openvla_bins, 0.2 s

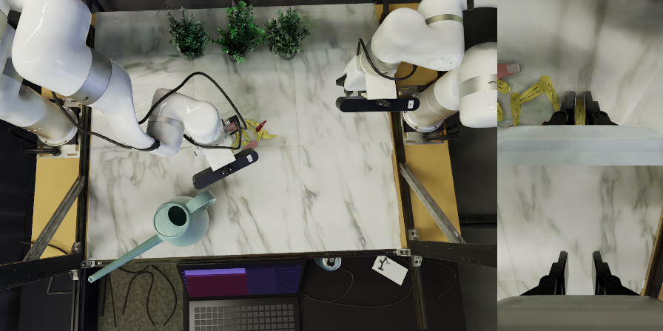R 281 -199 890, 0 17 98, 100 -3 0, 25. L -97 -47 978, 0 17 98, -89 45 -8, 10. Camera 967, 0 -17 -98

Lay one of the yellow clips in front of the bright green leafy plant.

128 128 128 128 128 128 69 128 126 121 128 128 128 0
